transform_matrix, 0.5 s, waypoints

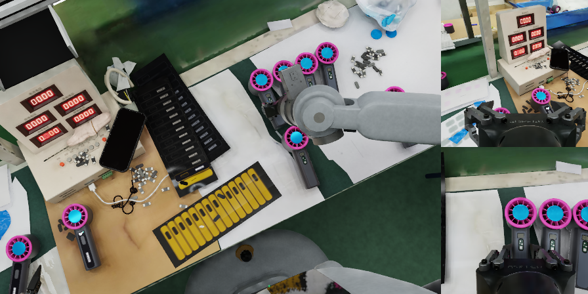R 458 -175 32, 43 1 -90, 3 -100 0, 34. L 292 461 171, 74 -31 -60, -38 -92 2, 102. Camera 173 73 1010, 22 -9 -97, -37 -93 0
right matrix: 0.904 0.034 0.427 0.458 0.031 -0.999 0.015 -0.175 0.427 0.000 -0.904 0.032; gripper: 0.034
left matrix: 0.560 -0.383 0.735 0.292 -0.218 -0.924 -0.315 0.461 0.799 0.016 -0.600 0.171; gripper: 0.102

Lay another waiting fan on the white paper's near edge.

right matrix: 0.905 0.034 0.424 0.457 0.031 -0.999 0.014 -0.174 0.425 0.000 -0.905 0.065; gripper: 0.020
